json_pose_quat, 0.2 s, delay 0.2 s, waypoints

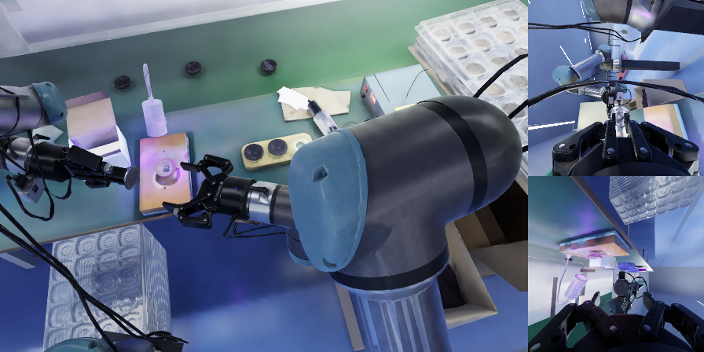R 350 279 138, 15 98 -13, -99 14 -3, 87. L 359 392 140, -4 -99 -13, 1 13 -99, 20. Camera 40 29 751, 49 10 -86, 13 -99 -4
{"right": {"position": [0.350, 0.279, 0.138], "rotation": [0.506, -0.497, 0.562, 0.425], "gripper": 0.087}, "left": {"position": [0.359, 0.392, 0.140], "rotation": [0.014, -0.018, -0.751, 0.660], "gripper": 0.020}}

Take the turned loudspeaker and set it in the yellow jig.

{"right": {"position": [0.347, 0.304, 0.158], "rotation": [0.525, -0.474, 0.552, 0.441], "gripper": 0.088}, "left": {"position": [0.357, 0.366, 0.155], "rotation": [0.018, -0.019, -0.728, 0.685], "gripper": 0.000}}
